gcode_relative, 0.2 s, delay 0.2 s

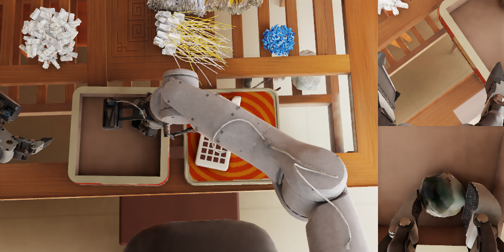R 447 111 21, 1 40 -92, 100 -2 0, 50. L 413 345 155, 58 -41 -70, -58 -82 0, 107. Camera 188 2 1223, 20 0 -98, -2 -100 0

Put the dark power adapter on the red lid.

T1 G91 G1 X-0.4 Y-0.4 Z24.4 A-0.1 B0.2 C-0.2 S8.4
T2 G91 G1 X0.0 Y0.0 Z0.0 A0.0 B0.0 C0.0 S107.3
